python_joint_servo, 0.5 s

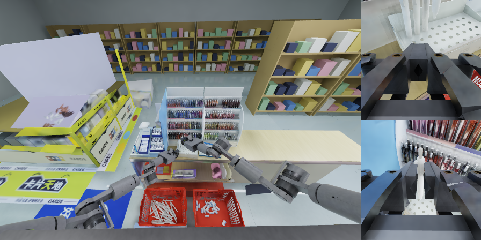R joints 132 -88 -119 -65 7 38 23, 736 -13 185, 75 44 -49, 51 -86 0, 8. L joints 58 108 -69 -36 36 12 -43, 719 35 51, 69 -48 -54, -57 -82 -1, 0. Torso joints 59. Base. Camera 101 1 886, 78 1 -63, -1 -100 -2
right.servo_j([2.299, -1.531, -2.073, -1.136, 0.118, 0.658, 0.401])
right.gripper.move(0.008)
left.servo_j([1.010, 1.885, -1.205, -0.631, 0.621, 0.217, -0.745])
left.gripper.move(0.000)
torso.move(0.059)
base.move(0.000, 0.000, 0.000)

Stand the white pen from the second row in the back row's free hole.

right.servo_j([2.504, -1.207, -2.522, -1.068, 1.003, 0.393, -0.016])
right.gripper.move(0.001)
